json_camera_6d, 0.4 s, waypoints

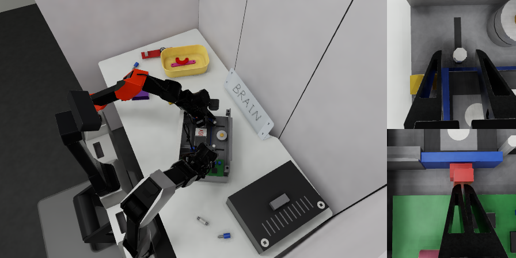R 24 109 1145, 4 -25 97, 100 6 -3, 0. L 80 -35 1256, 69 41 60, -7 86 -50, 29. Camera 1157, 0 -51 -86
{"right": {"position": [0.024, 0.109, 1.145], "rotation": [0.049, -0.968, -0.248, 0.998, 0.059, -0.031], "gripper": 0.000}, "left": {"position": [0.080, -0.035, 1.256], "rotation": [0.722, -0.301, -0.623, -0.073, 0.862, -0.502], "gripper": 0.029}}

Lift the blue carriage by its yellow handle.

{"right": {"position": [0.024, 0.109, 1.145], "rotation": [0.049, -0.967, -0.249, 0.998, 0.059, -0.033], "gripper": 0.000}, "left": {"position": [0.075, -0.060, 1.246], "rotation": [0.719, -0.311, -0.622, -0.060, 0.863, -0.501], "gripper": 0.030}}
